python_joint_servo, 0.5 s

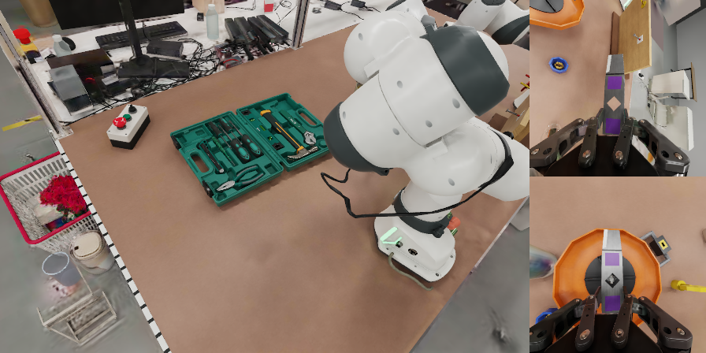R joints 17 20 42 -122 -39 131 88, 339 -65 134, 23 -13 -97, -5 -99 12, 44. L joints 90 64 -117 -165 12 115 18, 131 269 247, -57 -38 -73, -75 -13 65, 44. Camera -51 1145 757, 46 -46 -76, -63 -77 8
right.servo_j([0.303, 0.355, 0.725, -2.125, -0.686, 2.295, 1.528])
right.gripper.move(0.044)
left.servo_j([1.563, 1.113, -2.046, -2.877, 0.211, 2.012, 0.307])
left.gripper.move(0.044)

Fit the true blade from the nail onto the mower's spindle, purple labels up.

right.servo_j([0.321, 0.389, 0.703, -2.126, -0.729, 2.316, 1.563])
right.gripper.move(0.004)
left.gripper.move(0.004)
